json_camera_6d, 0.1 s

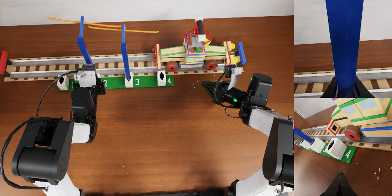R 209 -50 876, -75 -41 52, 63 -20 75, 0. L -198 -103 876, -4 -85 52, 100 -2 4, 16. Camera 899, 0 -37 -93
{"right": {"position": [0.209, -0.050, 0.876], "rotation": [0.200, -0.890, -0.409, 0.629, -0.203, 0.751], "gripper": 0.000}, "left": {"position": [-0.198, -0.103, 0.876], "rotation": [0.021, -0.518, -0.855, 0.999, -0.021, 0.038], "gripper": 0.016}}

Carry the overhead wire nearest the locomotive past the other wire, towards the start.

{"right": {"position": [0.208, -0.050, 0.876], "rotation": [0.200, -0.890, -0.409, 0.628, -0.204, 0.751], "gripper": 0.000}, "left": {"position": [-0.198, -0.098, 0.885], "rotation": [0.039, -0.524, -0.851, 0.998, -0.015, 0.055], "gripper": 0.000}}
